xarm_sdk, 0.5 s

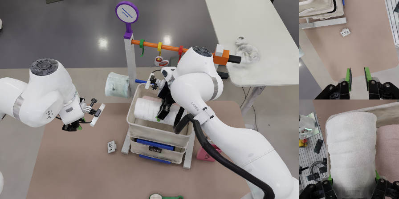R 481 -52 395, -14 39 -91, 94 -24 -25, 70. L 412 255 445, 3 -2 -100, -96 26 -3, 30. Camera 3 -10 1233, 55 0 -84, -1 -100 0
right.set_servo_cartesian([481.3, -52.3, 394.7, -164.6, -19.6, 70.3])
right.set_gripper_position(690)
left.set_servo_cartesian([412.1, 255.1, 444.9, -178.0, -0.7, -105.3])
left.set_gripper_position(290)

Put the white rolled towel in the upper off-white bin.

right.set_servo_cartesian([477.1, -51.1, 366.6, -165.1, -19.8, 70.3])
right.set_gripper_position(303)
left.set_gripper_position(285)
